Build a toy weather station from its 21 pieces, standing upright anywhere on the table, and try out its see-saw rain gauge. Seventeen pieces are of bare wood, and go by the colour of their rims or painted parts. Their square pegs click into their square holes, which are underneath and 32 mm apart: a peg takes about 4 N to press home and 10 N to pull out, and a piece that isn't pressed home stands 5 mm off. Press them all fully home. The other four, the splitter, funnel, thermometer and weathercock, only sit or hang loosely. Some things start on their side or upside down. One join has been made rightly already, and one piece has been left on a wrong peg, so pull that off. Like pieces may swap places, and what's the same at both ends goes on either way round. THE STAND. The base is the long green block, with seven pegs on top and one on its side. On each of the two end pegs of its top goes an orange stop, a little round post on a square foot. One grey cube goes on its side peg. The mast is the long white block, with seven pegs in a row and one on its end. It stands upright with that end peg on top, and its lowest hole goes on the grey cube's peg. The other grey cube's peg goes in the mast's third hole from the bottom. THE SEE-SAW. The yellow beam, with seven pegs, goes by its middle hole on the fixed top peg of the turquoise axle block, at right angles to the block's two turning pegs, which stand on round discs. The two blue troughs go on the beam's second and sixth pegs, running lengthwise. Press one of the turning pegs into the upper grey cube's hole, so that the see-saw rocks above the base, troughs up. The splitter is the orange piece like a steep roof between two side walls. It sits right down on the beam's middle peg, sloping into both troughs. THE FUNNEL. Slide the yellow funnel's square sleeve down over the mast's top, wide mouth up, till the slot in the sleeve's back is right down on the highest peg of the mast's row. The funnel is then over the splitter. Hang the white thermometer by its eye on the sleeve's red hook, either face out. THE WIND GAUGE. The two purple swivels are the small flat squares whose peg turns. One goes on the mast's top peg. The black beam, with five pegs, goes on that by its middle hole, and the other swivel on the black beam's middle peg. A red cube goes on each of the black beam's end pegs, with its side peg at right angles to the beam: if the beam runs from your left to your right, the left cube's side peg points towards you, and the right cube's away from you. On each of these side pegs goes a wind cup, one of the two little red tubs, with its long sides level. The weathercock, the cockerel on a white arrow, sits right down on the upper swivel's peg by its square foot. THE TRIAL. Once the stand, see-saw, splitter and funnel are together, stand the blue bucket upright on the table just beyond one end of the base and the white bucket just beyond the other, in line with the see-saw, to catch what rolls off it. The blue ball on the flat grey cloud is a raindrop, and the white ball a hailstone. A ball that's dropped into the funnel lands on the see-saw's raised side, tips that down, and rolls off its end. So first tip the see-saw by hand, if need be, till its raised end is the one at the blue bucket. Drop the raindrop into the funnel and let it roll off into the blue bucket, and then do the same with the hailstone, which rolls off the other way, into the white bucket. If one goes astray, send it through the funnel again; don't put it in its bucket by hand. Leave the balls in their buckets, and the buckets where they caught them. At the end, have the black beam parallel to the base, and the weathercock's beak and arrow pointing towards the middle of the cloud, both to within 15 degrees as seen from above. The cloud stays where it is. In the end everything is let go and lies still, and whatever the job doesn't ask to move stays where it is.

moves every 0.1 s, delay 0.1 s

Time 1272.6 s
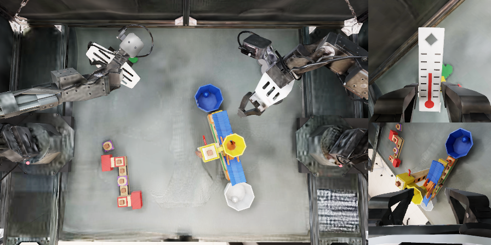C584 R538653275455583467435444449055 L456689321505577563426460554030

R473495525476522498500 L564467474518517488490
R473496525476521498500 L558470470515516488490
R473495525476521499500 L553473469512515488490
R473495525477521500500 L544477470510513489490
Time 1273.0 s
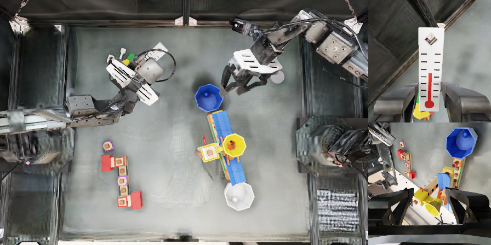C584 R529656284449574456421439488055 L476680311528562574431460560030

R473496525477521500500 L539479471508512490490
R474496525477521501500 L532483475507510492490
R474497526477521502500 L527485478505508493490
R475496524479520502500 L521487484504506494490
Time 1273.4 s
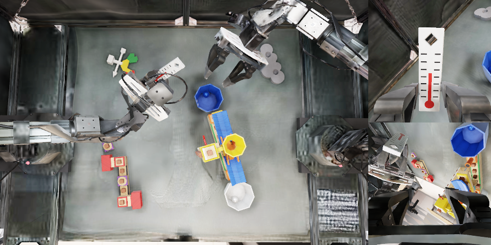C584 R520659293439561450421445529055 L488676301544553573435462566030

R477495523481518503500 L517489487503505495490
R479494518484515504500 L511490493502503496490
R481494517486514504500 L508492496502502497490
R485493514489511503500 L506492499
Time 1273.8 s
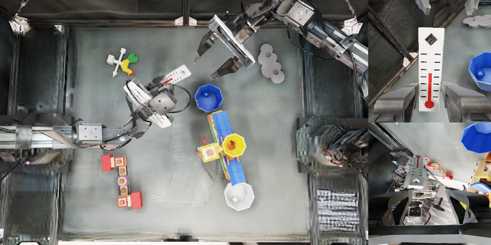C584 R512662301428549451431457558055 L491675297549549572437462568030

R488493511491509503500 L505492499
R488492504495505503500 L505493498
R487492499499503503500 L505493498
R490490496500501503500 L504494499
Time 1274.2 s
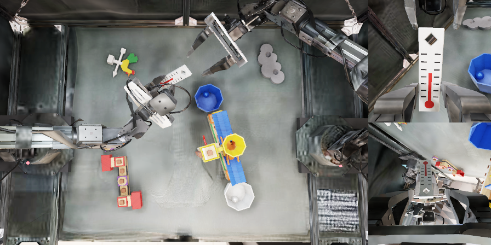C584 R509665305423544453438464569055 L492674297550549572438462568030

R493487494501500503500 L503495500
R495486494501499503500 L501497501
R497486494502499503500 L500498501
R497486494502499503500
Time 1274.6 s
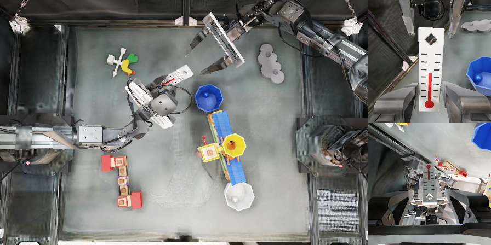C584 R507666306422543455439464570055 L493673297551548572437463569030

R497487494501498502500
R498487494501498502500
R499489497
R499492499
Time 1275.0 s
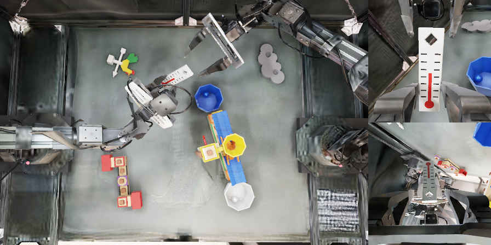C584 R507664304422542454439463570055 L493673297551547572437463568030

R500495500
R500497500
R500498500
hold
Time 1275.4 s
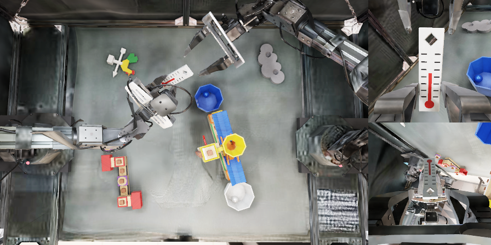C584 R506662304422542454439462569055 L493673297551547572437463568030

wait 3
R497506496
R494511492499501499500
R488516488
R484519486
R483518489500500500500
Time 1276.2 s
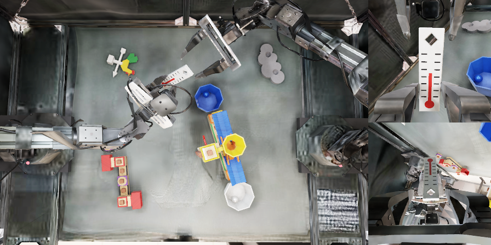C584 R503663302421541455440461570055 L493673297551547572437463568029

R484515492
R488513496
R491512497
R495509499500500500463
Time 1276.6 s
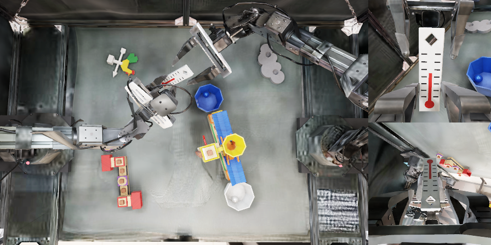C584 R498666299421541455440461570055 L493673297551547572437463568029

R498507500500500500463
R499507501500500500476
R499507501500500500487
R499507501500500500487
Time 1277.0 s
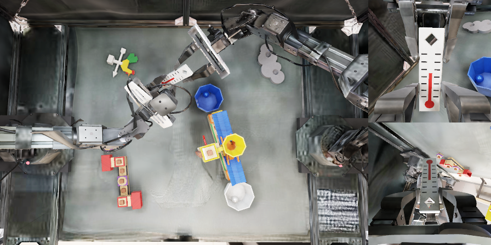C584 R498666299421541454440461570032 L493673297550547572437463568029

R499507501500500500487
R500506501
R500505501 L502499499
R500505501 L502499499
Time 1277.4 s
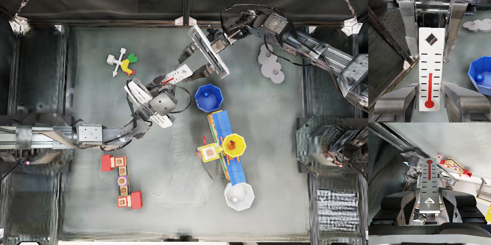C584 R497667299421540454440460569032 L492673297550548572437463568029

R500504501 L502499499
R501503501 L502498499
R501503501 L502498499
R501503501 L502498499
R501503501 L502498499
R501503500 L502498499
R501503501 L502498499
R501503500 L502498499
R501503501 L501499499
R500503500 L502499499
R500503501
R501503500
R501503500 L501499499500500500527
R500503500 L501499499500500500527
L499502500499499501518
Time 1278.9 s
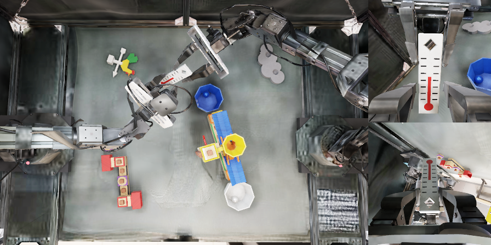C584 R497668299421541455440461570032 L494672297551547572437463569045

R502499498 L494505504
R501498498 L494505504
R501498498 L495504504
R501498498 L497503503
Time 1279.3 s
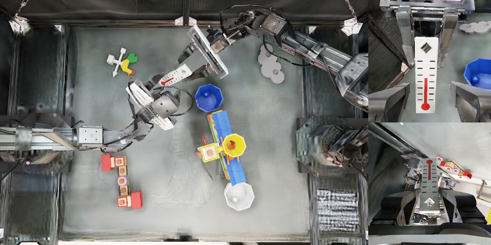C584 R497668299421541455440461570032 L494672296551547572438463569055

R501498499 L492500499
R501498499 L487497494
R500497500 L486492486
R500498500 L487489480
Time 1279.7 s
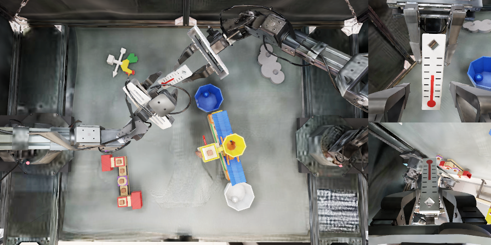C584 R497669299421541455440461570032 L491671296549548573436463568055

L490491479
R500498500 L492492483
R500497500 L495496489
L497499494
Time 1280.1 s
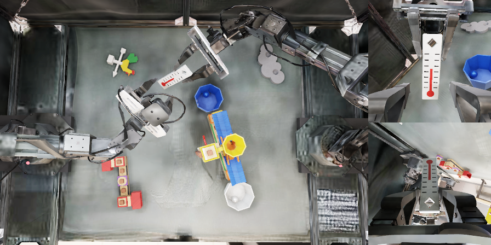C584 R497668299421541455440461570032 L488668291550548573436463568055

L498501497
L498501497
L498501497
L498501497
L499501497
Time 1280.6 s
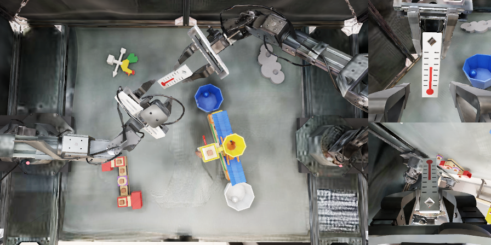C584 R497668299421541455440461570032 L488667290549548573436463568055

L500501498
hold
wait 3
R500501498501498499490 L498494496
R502501495501496498490 L496491492498500500500
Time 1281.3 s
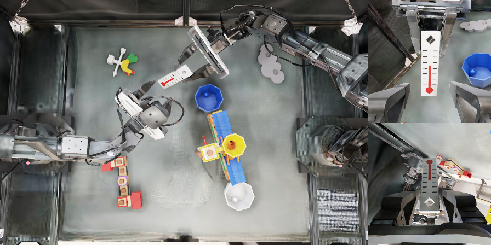C584 R497668299421541455440461569032 L488668289550548572437463568055

R503502490502491497490 L487490486495499503500
R503501488504487497490 L481490482493499505500
R505503483506483495490 L472489475489501508500
R506507479506480493490 L465489469486503510500
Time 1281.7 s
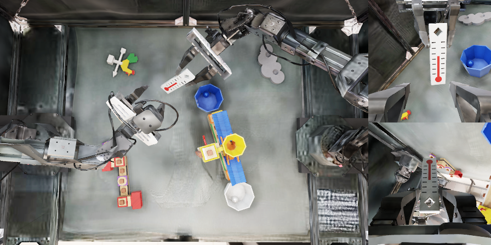C584 R500668295428545447431460560032 L482665284547555569439463570055

R509509474507476490490 L459486463483508511500
R510509472509474489490 L455485459480512511500
R512510471511473487490 L456485458479517508500
R512510470512473486490 L458486459479520506500
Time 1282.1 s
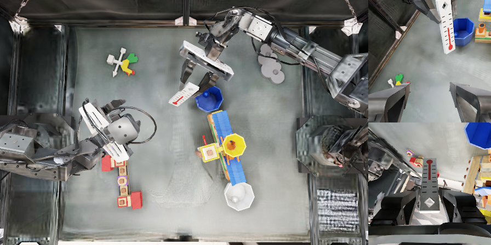C584 R503669287447556436415463538032 L469660274544571555451468581055

R512510470513475485490 L463489463482521503500
R512510470513476485490 L468491466484521501500
R512510473514479486490 L475493472487519499500
R511510475514481486490 L479495477489517498500
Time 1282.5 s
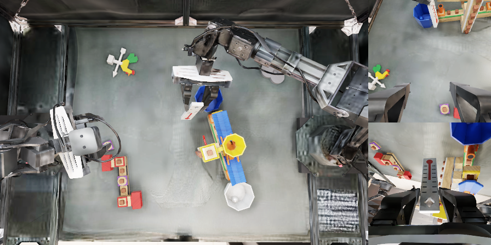C584 R509672274483574434402478500032 L453654259552582522479487597055

R509509479513485487490 L484497483492514498500
R508508480512487489490 L489497485493512498500
R506506481510491492490 L493499489495509499500
R506505482508494494490 L496500492496506499500
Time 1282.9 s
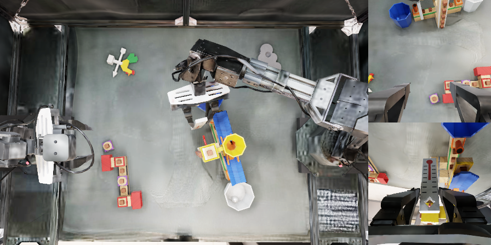C584 R513674265506583445403493479032 L446651253557582504498497600055

R504503485505497496490 L500501495497503500500
R504500488502499498490 L502502498
R503500494 L504503499
R501500498 L504503500
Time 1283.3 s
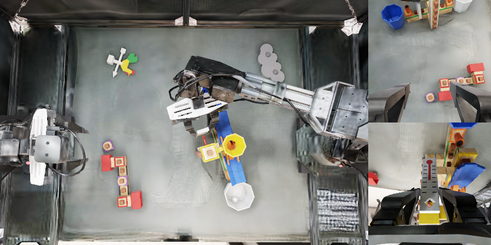C584 R514675260512585449404498474032 L444651252559581499502499600055

L504503500
L505503500
L504502500
L503502500
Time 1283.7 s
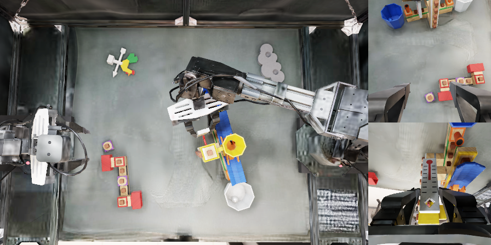C584 R514675259513585449404499474032 L445651252558581499502500600055

hold
hold
hold
hold
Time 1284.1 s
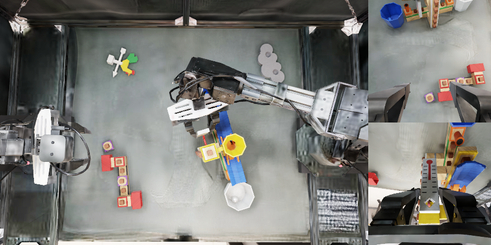C584 R514675259512585449403499474032 L445652251558582499502500600055

hold
R498500499
R496501497499498500490
R499501494
R502501492
R502502491
R502503491
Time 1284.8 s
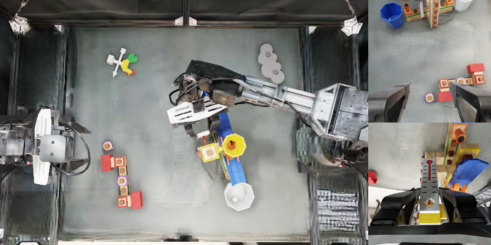C584 R515675257513585449404499473032 L445652251558582499502500600055

R502503491
R502504491
R502503491
R502503491
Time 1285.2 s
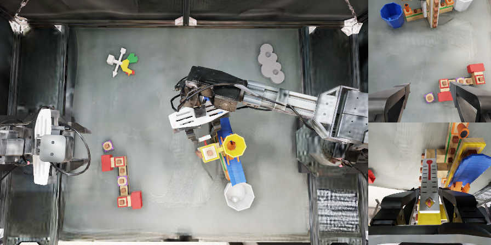C584 R515677255513585449404499473032 L445652251558582499502500600055

R502505494
R501507497500500499490
R501508499
R500507499
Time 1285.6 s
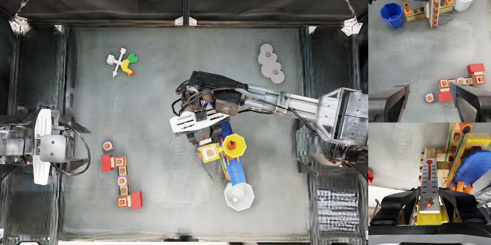C584 R516678253513585449404499473032 L445652251558582499502500600055

R500503500
R500498500499500500490
hold
hold
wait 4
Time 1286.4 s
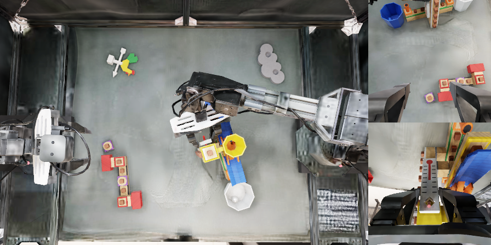C584 R516678252513585449404499473032 L445652251558582499502500600055

hold
R499500501501500501525 L501504498501502502500
R499500500501500501525 L502509496503504504500
R496496505501500500518 L503515492505509505500
R494492509 L502519488506514507500
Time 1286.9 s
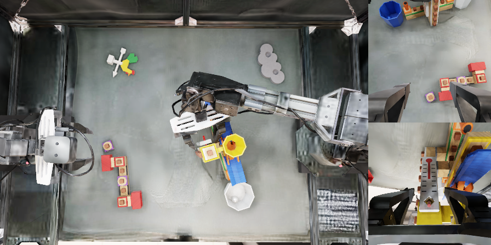C584 R516678252513585449404499473054 L446653251556583499504498600055

R494485512500500500500 L501525485508518508500
R495481517500500500500 L501531482509521509500
R497479515503498504500 L501536478510525510500
R498481512504496507500 L501538477510528511500
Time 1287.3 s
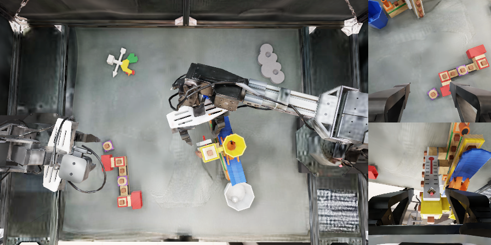C584 R514671256512586450404497471056 L447661246548588496527489596055

R500485507506493511500 L501539477510529512500
R501486505508490514500 L501541477510529512500
R502486504511487517500 L501542476510529512500
R504486502512485518500 L500541476509529512500
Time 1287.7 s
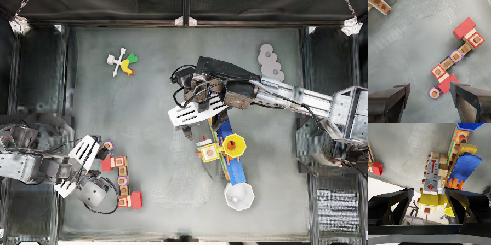C584 R514665259504590458408486462056 L449674239533594494561484577055

R505483500514483520500 L500540476508530512500
R506481500516481521500 L499540477508530511500
R509480500517480521500 L500537477507528510500
R511480500517480520500 L501533477506526510500
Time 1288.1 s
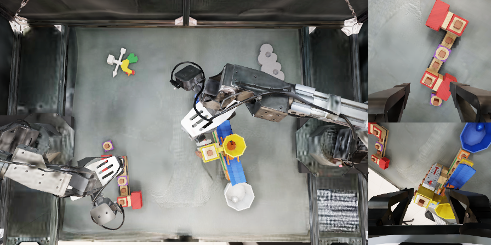C584 R515657260487595473425472440056 L450688231516599495587488547055

R514481499518480518500 L502528480505524508500
R517481498519479517500 L501524482504521507500
R523483496519479516500 L501519484502517506500
R527484495519479516500 L500516486502515505500
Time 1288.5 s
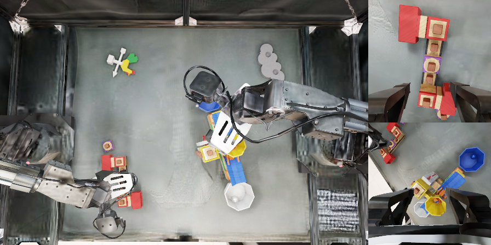C584 R521648260468594488450473418056 L451699225504600499598496519055

R534488492519479515500 L500514491501509503500
R539493490519479514500 L499513494500505501500
R547504487517481511500 L499507496
R551511486515483509500 L497502498
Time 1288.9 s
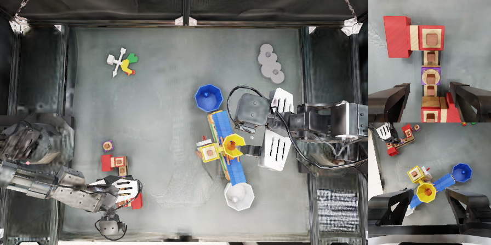C584 R535640257450587499477486404056 L452705223501600500600499509055

R547521487510486506500 L495500499
R541526488507489503500 L495499499
R533529492505493500500 L495499499
R526529492503494498500 L495499499
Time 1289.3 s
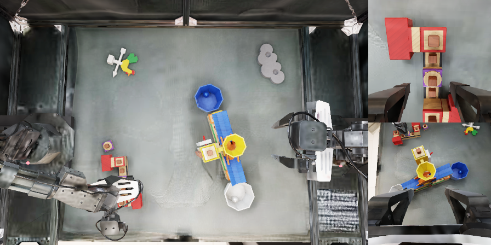C584 R553643253441581501493496400056 L452705222501600500600499509055

R518526494502496497500 L495499499
R512523496501497497500 L497499500
R504518497501498496500 L498498500
R499514498501499496500
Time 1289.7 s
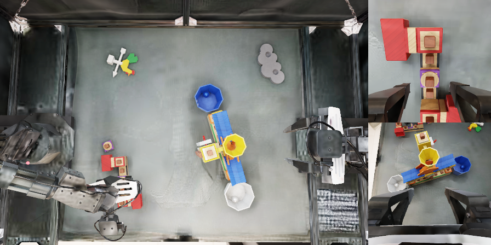C584 R560648251440580500498498400056 L451706222500600500600500508055

R497512499501499496500
R497511499500500496500
R496511500500500496500
R496511500500500496500
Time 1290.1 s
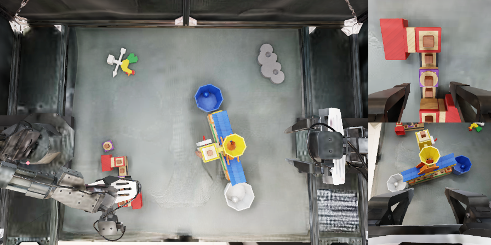C584 R561649250440580500498499400056 L451705222501600500600499508055

R497509500
R498506500
R498503500
hold
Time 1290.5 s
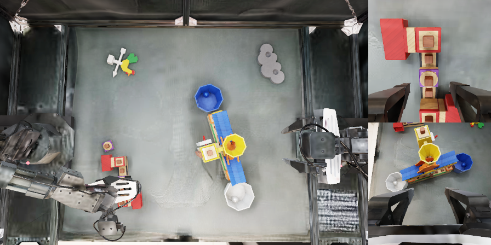C584 R560651250442582500498499400056 L451705222501600500600499508055

hold
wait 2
L498511501501500501500
L495520503
L497528502
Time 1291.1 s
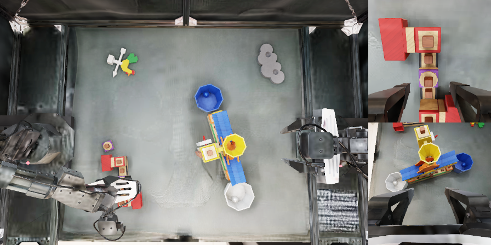C584 R560651250443582500498499400056 L450707222500600500600500508055

L501529500
L503523499
L504517499500499500500
L502510500500499500462
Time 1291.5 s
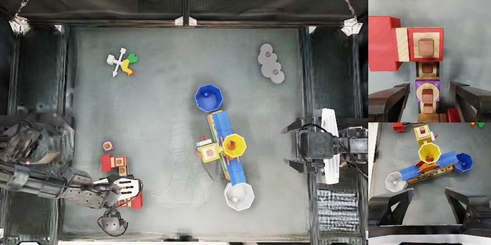C584 R560651250443582500498499400056 L451715222500600500600500508055

L500506501500499500462
L499504502500499500476
L499503502500499501487
L499503502500499501487
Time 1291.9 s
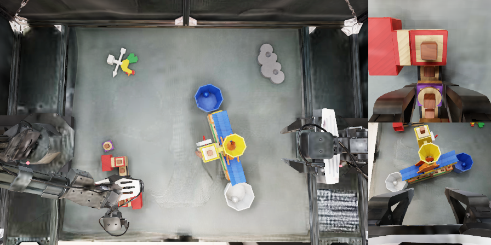C584 R560651250443582500498499400056 L451716222501600499600499508031

L499503501500499501487
L499503501
L499503501
L498503501
L498503501
L498503501
L499503502
L499503502
L499503501
L498503501
L498503501
L499503501
L499503501
L499503501
L503492499500499499490
L508481497499500497490
L504471503499498497490
L502465507499496497490
L492466523500492499490
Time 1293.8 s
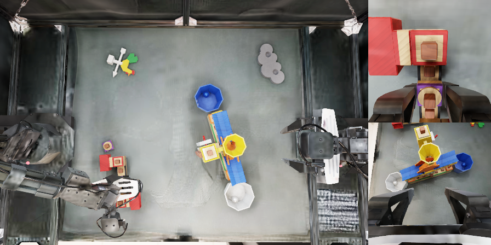C584 R560651250443582500498499400056 L450711222501600499600499508031

L484470537500487501490
L479476548500483501490
L477482552500482501490
L479492547500483500490
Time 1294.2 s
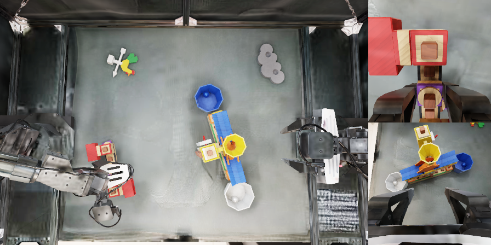C584 R560651250443582500498499400056 L445701235501600500597499522031

L481500543500485501490
L486512531500490501490
L490519522500493501490
L495519511500497500490
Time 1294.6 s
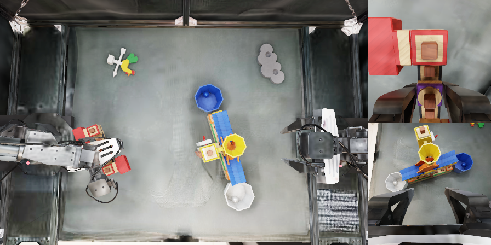C584 R560651250443582500498499400056 L439701248500600500593500537030

L497517506
L499511504
L499506503
L500503502
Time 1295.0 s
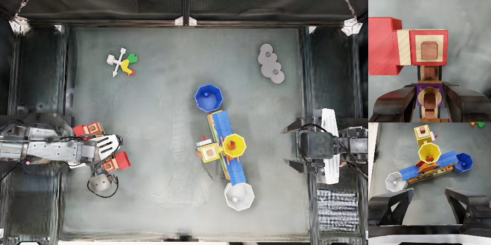C584 R560651250443582500498499400056 L438706250501600499592499538030

L500503502
L500503502
L499502502
L499501501
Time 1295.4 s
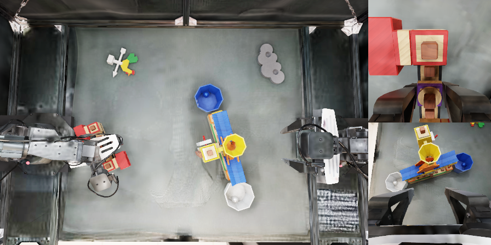C584 R560651250443582500498499400056 L438706250501600499592500539030

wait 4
L500501501
L500503502501500499490
L500504502
L500503501500501499490
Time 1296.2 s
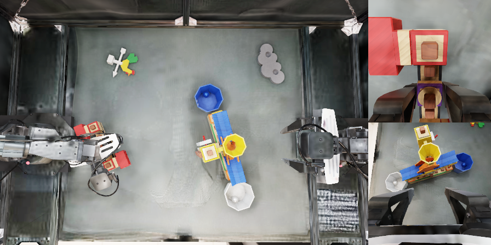C584 R560651250443582500498499400056 L438707250501600500592500539030

L500503500
L500503500
L499503500
hold
